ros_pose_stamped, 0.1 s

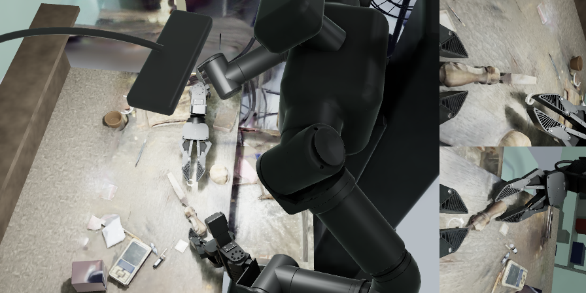R 279 51 63, -21 86 -46, 96 28 9, 20. L 211 175 22, 62 -54 -58, -66 -75 0, 45. Camera 25 648 1174, 15 -54 -83, -96 -28 1
right_pose: {position: {x: 0.2791, y: 0.0505, z: 0.0633}, orientation: {x: -0.496, y: -0.696, z: -0.341, w: 0.392}}
right_gripper: {position: 0.0198}
left_pose: {position: {x: 0.2113, y: 0.1748, z: 0.0218}, orientation: {x: 0.831, y: -0.310, z: 0.431, w: 0.163}}
left_gripper: {position: 0.0445}

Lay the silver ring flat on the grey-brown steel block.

right_pose: {position: {x: 0.2758, y: 0.0172, z: 0.0668}, orientation: {x: -0.520, y: -0.685, z: -0.338, w: 0.382}}
right_gripper: {position: 0.0000}
left_pose: {position: {x: 0.2110, y: 0.1750, z: 0.0215}, orientation: {x: 0.831, y: -0.310, z: 0.431, w: 0.163}}
left_gripper: {position: 0.0458}
